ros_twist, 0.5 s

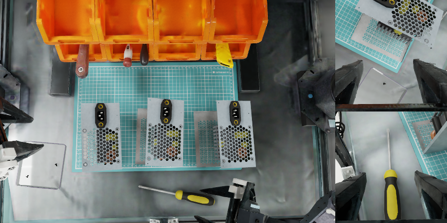R -264 -93 110, 22 82 -53, 97 -25 0, 56. L -108 243 251, 8 -54 -84, -86 -46 22, 55. Camera -161 1 806, 16 -2 -99, -2 -100 2

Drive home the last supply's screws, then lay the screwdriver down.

finished: true
